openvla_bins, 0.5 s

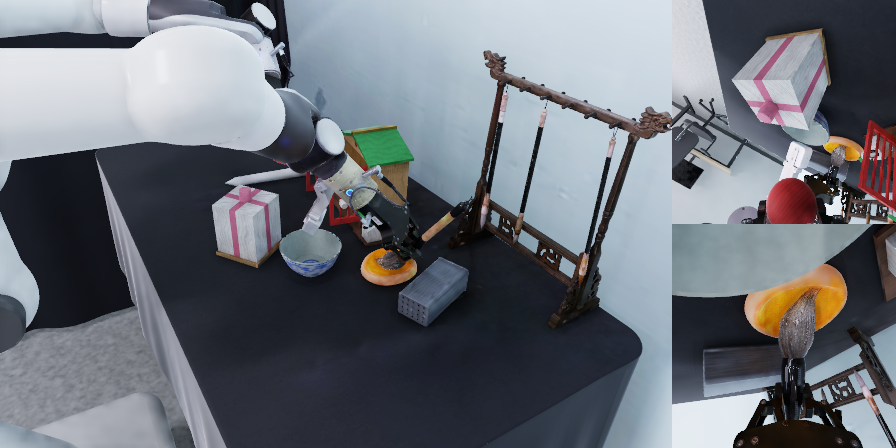R 136 38 938, 67 61 43, 28 -74 61, 22. L -93 -148 986, 28 92 -29, 65 4 76, 56. Camera 621, 0 -84 -54

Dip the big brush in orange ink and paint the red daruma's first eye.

123 96 111 125 123 124 37 128 128 128 128 128 128 169
